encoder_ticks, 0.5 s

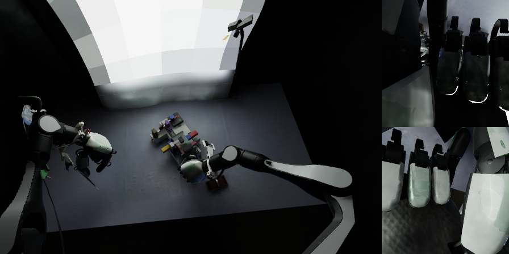R joints -27 -71 64 -119 38 -17, 397 -50 63, -9 -23 -97, 26 -94 20, 9, tips 51 91 63, 56 59 68, 21 75 0, 32 74 -16, 44 72 -32. L joints -4 -59 105 149 -91 -66, 373 337 194, -86 -5 -51, 40 -69 -60, 24, tips 37 -97 67, 39 -52 73, 15 -76 5, 31 -74 -7, 46 -73 -20. Camera 135 9 953, 45 -5 -89, -11 -99 0
1744,1237,2781,695,2478,1849,9,51,91,63,56,59,68,21,75,0,32,74,-16,44,72,-32,1998,1372,3242,3748,1008,1295,24,37,-97,67,39,-52,73,15,-76,5,31,-74,-7,46,-73,-20

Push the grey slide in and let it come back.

1729,1251,2756,704,2443,1825,7,51,91,63,56,59,68,21,75,0,32,74,-16,44,72,-32,1998,1372,3242,3748,1008,1295,30,37,-97,67,39,-52,73,16,-76,5,30,-74,-7,46,-73,-20
